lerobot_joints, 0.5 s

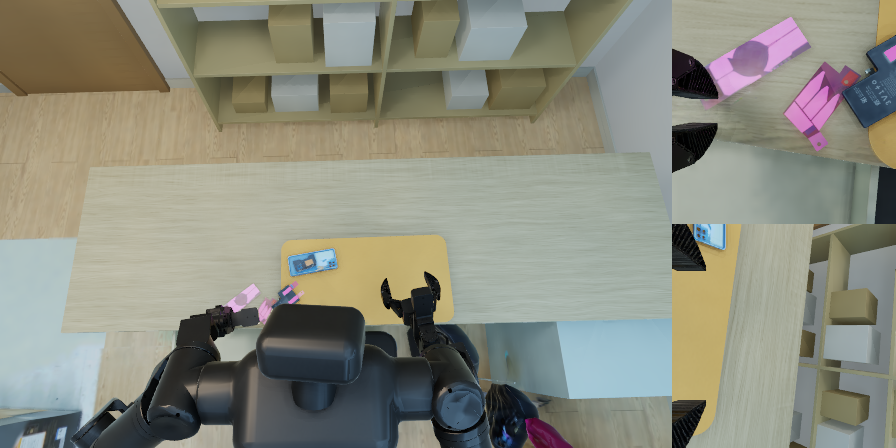R joints 58 -15 -3 -144 -9 23 -2, 277 -230 219, 83 11 -55, 15 -99 3, 105. L joints 35 45 -19 -124 -50 42 -53, 180 311 46, 14 1 -99, -98 -12 -14, 22. Camera 46 -44 1406, 31 1 -95, -2 -100 -1
{"right_j1.pos": 58.4, "right_j2.pos": -14.6, "right_j3.pos": -3.3, "right_j4.pos": -143.8, "right_j5.pos": -9.0, "right_j6.pos": 23.0, "right_j7.pos": -1.9, "right_grip.pos": 100, "left_j1.pos": 35.4, "left_j2.pos": 45.4, "left_j3.pos": -18.6, "left_j4.pos": -123.6, "left_j5.pos": -50.4, "left_j6.pos": 41.7, "left_j7.pos": -53.1, "left_grip.pos": 21}

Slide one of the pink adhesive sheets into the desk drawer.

{"right_j1.pos": 58.4, "right_j2.pos": -14.6, "right_j3.pos": -3.3, "right_j4.pos": -143.8, "right_j5.pos": -9.0, "right_j6.pos": 23.0, "right_j7.pos": -1.9, "right_grip.pos": 100, "left_j1.pos": 17.2, "left_j2.pos": 41.3, "left_j3.pos": -26.6, "left_j4.pos": -116.2, "left_j5.pos": -53.4, "left_j6.pos": 44.3, "left_j7.pos": -67.5, "left_grip.pos": 21}
